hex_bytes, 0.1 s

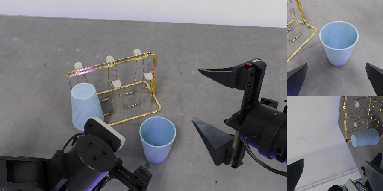R 91 327 274, -64 26 73, -2 93 -36, 87. L -27 497 272, 50 58 64, 78 1 -62, 87. Camera 622, 0 76 65, 100 0 0

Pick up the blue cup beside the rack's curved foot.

800800800800800800000809801809800800800000
